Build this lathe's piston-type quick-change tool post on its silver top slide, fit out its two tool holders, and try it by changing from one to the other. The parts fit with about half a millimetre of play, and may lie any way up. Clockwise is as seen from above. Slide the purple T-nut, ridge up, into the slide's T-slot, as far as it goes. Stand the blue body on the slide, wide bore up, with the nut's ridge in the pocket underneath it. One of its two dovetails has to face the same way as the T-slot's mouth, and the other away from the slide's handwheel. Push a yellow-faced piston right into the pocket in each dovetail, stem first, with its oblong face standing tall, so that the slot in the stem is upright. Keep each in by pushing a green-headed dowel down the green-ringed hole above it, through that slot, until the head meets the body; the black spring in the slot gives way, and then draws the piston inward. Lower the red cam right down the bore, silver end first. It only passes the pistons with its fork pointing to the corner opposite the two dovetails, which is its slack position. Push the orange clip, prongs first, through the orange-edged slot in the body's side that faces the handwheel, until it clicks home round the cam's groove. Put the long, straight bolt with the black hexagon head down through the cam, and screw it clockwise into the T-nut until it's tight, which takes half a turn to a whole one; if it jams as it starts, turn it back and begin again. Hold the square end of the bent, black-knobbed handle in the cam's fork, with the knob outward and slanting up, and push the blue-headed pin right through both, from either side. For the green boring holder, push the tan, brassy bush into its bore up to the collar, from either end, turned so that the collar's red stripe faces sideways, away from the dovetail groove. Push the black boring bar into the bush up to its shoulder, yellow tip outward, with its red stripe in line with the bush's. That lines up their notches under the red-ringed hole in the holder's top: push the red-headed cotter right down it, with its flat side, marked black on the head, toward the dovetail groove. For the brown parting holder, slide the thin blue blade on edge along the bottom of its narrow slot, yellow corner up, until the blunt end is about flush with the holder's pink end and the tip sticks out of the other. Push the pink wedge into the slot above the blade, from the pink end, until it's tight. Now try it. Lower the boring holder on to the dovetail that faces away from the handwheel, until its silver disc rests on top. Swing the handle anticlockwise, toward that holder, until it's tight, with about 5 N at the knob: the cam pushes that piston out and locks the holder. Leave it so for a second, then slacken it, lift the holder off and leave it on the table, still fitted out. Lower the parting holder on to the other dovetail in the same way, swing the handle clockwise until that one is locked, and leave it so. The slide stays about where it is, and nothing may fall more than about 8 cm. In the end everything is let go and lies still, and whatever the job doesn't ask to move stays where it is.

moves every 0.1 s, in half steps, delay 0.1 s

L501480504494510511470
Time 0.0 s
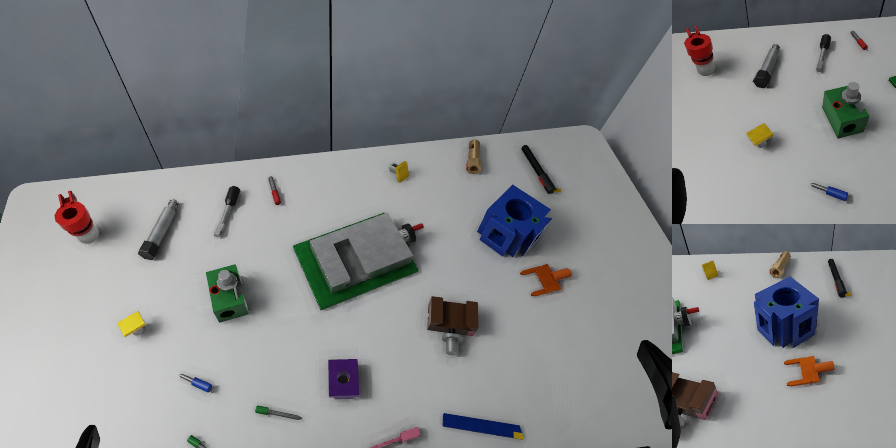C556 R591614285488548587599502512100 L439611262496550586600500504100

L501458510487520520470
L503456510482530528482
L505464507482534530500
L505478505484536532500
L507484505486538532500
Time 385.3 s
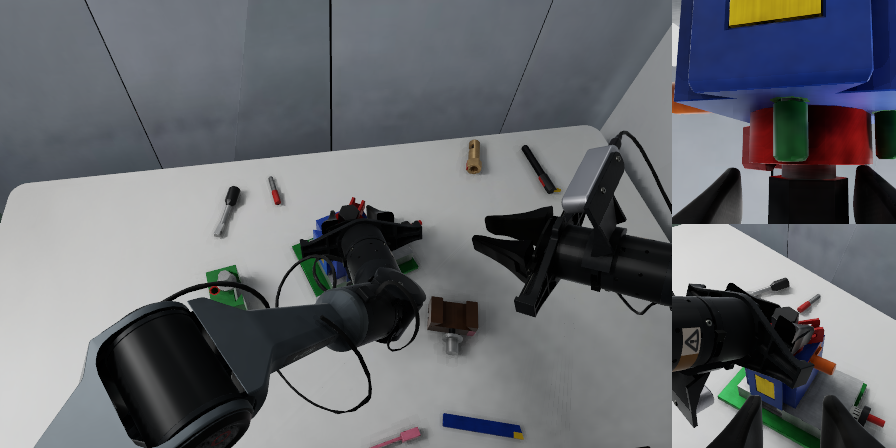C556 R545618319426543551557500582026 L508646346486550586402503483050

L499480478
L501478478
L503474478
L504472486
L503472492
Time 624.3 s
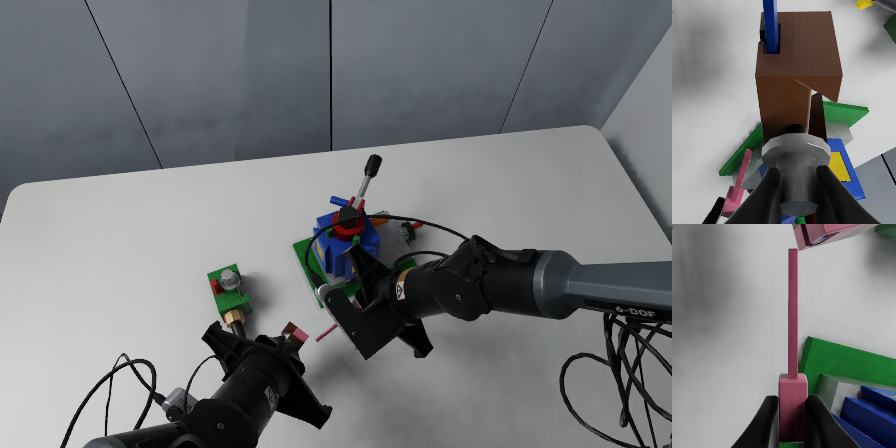C556 R510657312457587524442453566011 L488649296517576563421473555017

L499506492516528530490
L499504494516526528490
L499502494516524528490
L499502496515524526490
L494502501513516522490
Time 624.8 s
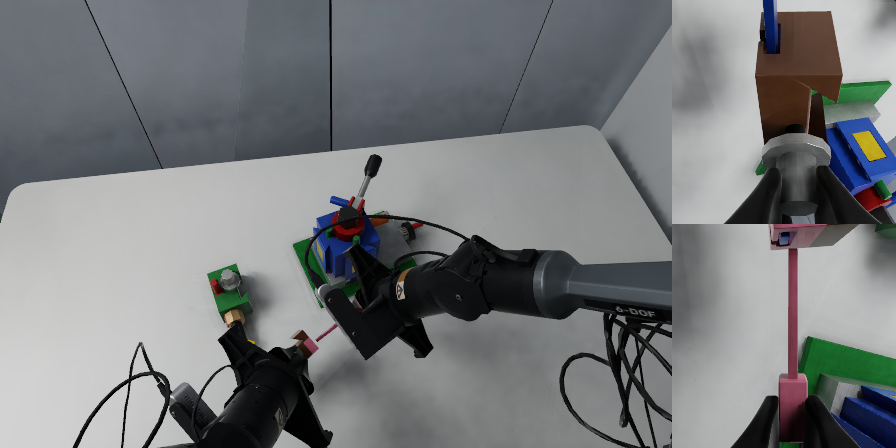C556 R510657312457587524442453566011 L491649292520574564434461565017

L489502505510510517490
L487502506510506515490
L485502506508506515490
L485502506508504513490
L485502506508504513490
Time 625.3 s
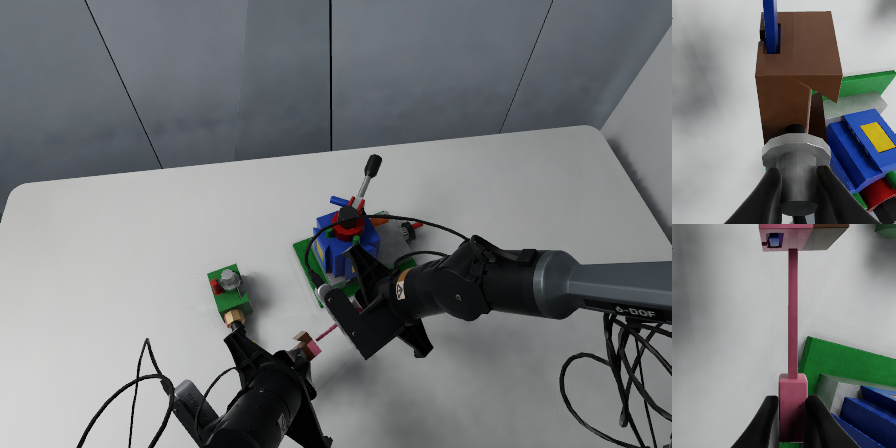C556 R510657312457587524442453566011 L492649292520574565438458567017

L489502507507504511490
L494502503505504507490
hold
hold
hold
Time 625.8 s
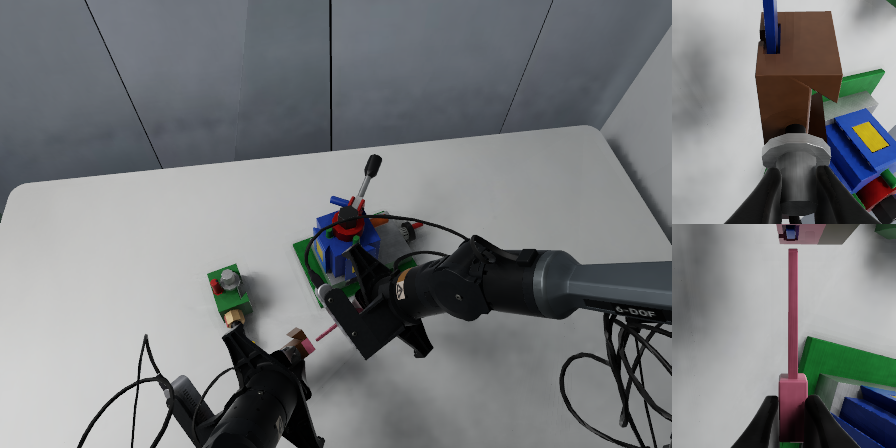C556 R510657312457587524442453566011 L490649293518572567443452567017

hold
R500502498
R498502498
R497502496
R495502495
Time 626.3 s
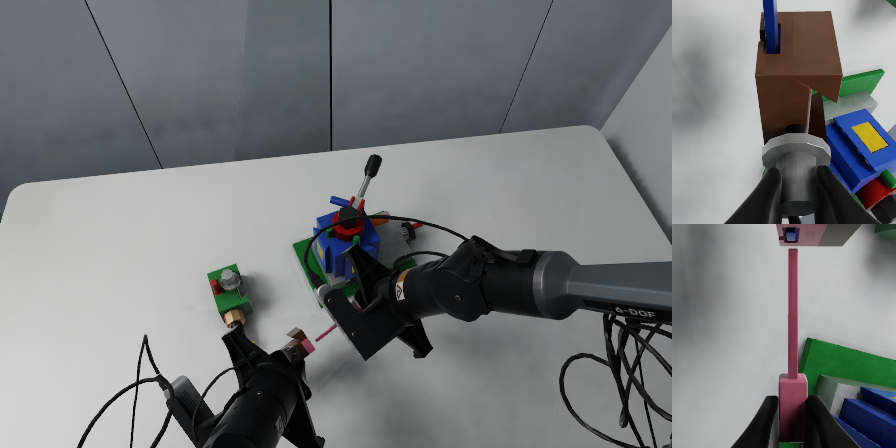C556 R510657311457587524442453566011 L490649293518572567442453566017

R495502495
R495502495
R496502497
hold
hold
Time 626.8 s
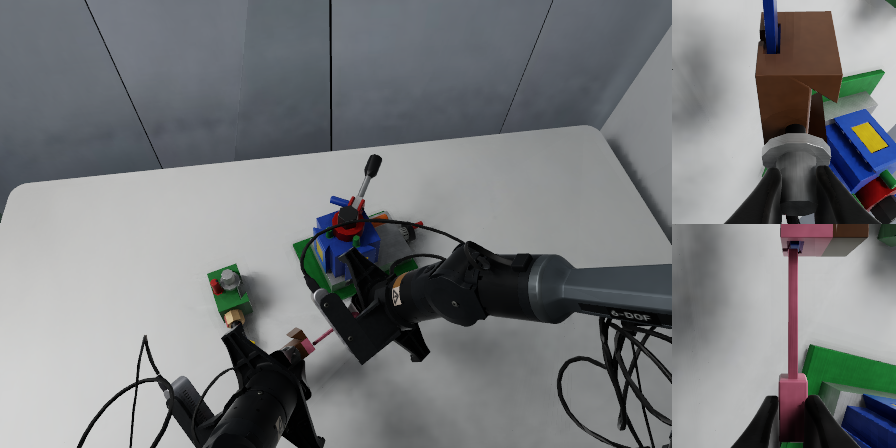C556 R509657310457587524442453566011 L490649293518572567442453566017

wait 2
R498498500
R496498497
R495500495
R495500495
R495502495
R495500495
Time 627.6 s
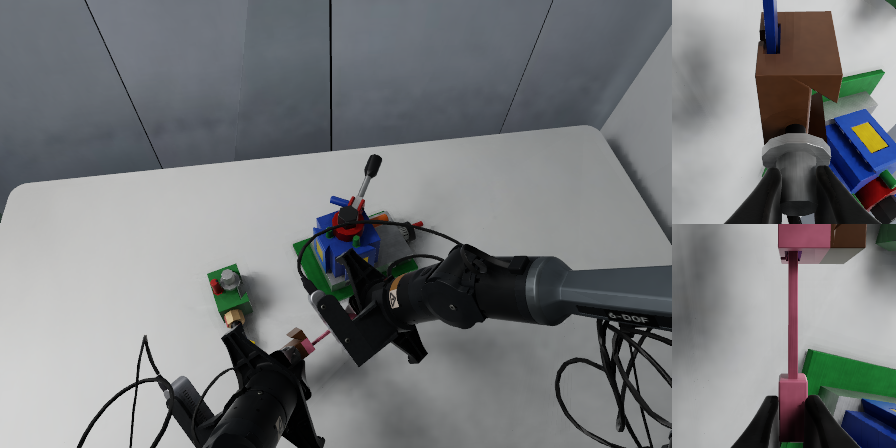C556 R508657310457587524442453566011 L490649293518572567442453566017

R495500495
R495500495
hold
hold
hold
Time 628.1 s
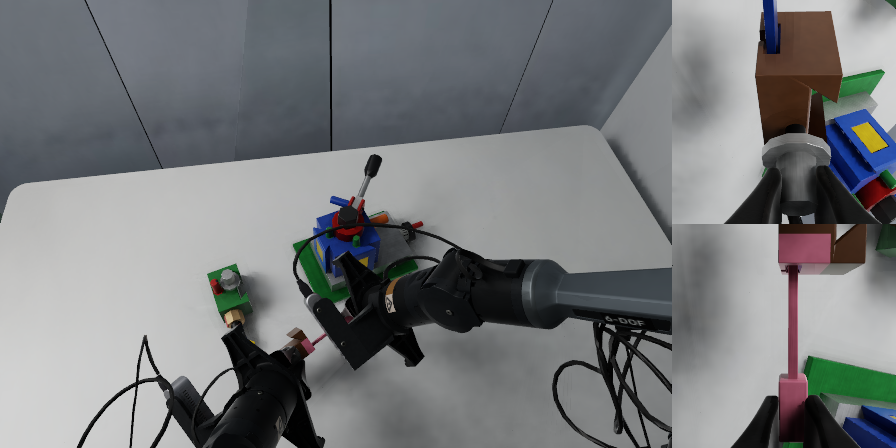C556 R507657309457587524442453566011 L490649293518572567442453566017

hold
R496500497
R493500493
R485502488
R480502483
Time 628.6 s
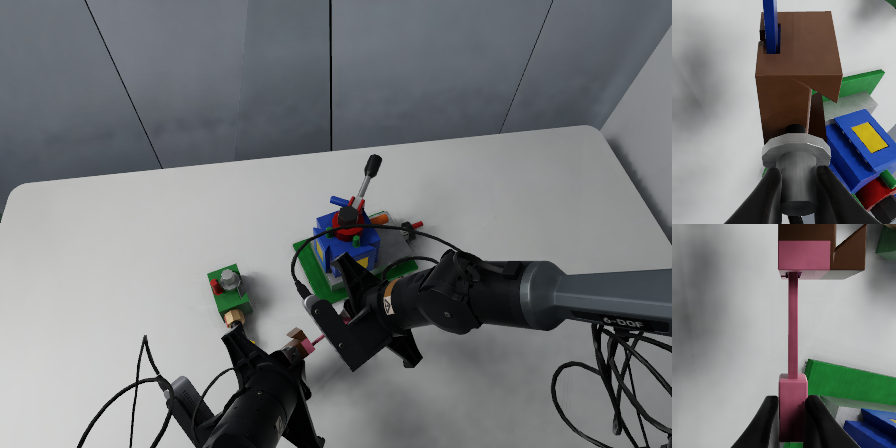C556 R507658308457587524442453566011 L490649293518572567442453566017

R478502481
R476502481
R479502479
R479502479
R484502484
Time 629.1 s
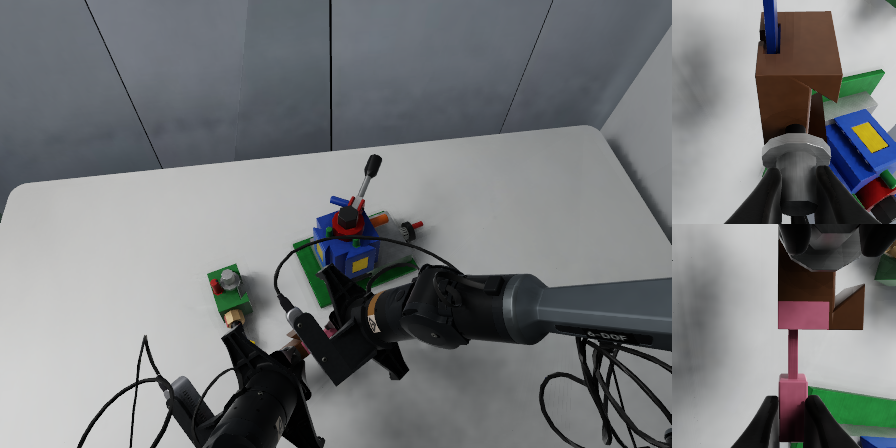C556 R502658305457587525442453566011 L490650292518572567442453566017

R484500486
R486498486 L504496503
R486496484 L504496503
R480490485499498504490 L513490506
R472486486499498508490 L519484507503504496490
